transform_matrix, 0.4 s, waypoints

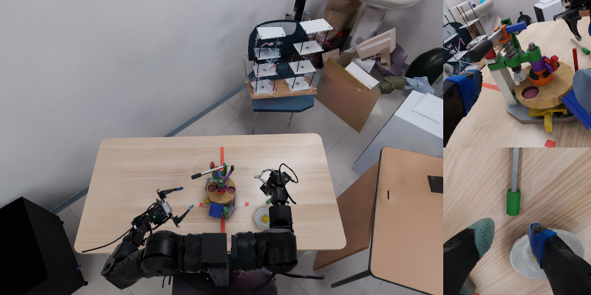R 301 -225 62, 1 1 -100, -74 -68 -1, 32. L 254 137 211, 53 -85 1, -80 -50 -32, 74. Camera -131 -18 1224, 52 1 -86, -2 -100 -2
right matrix: 0.678 -0.735 0.010 0.301 -0.735 -0.678 0.008 -0.225 0.001 -0.012 -1.000 0.062; gripper: 0.032
left matrix: -0.275 -0.801 0.531 0.254 -0.166 -0.505 -0.847 0.137 0.947 -0.321 0.006 0.211; gripper: 0.074

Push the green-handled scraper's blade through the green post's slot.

right matrix: 0.657 -0.754 -0.009 0.302 -0.754 -0.657 0.025 -0.225 -0.025 -0.010 -1.000 0.055
left matrix: -0.161 -0.833 0.530 0.244 -0.064 -0.527 -0.848 0.136 0.985 -0.170 0.031 0.207; gripper: 0.084
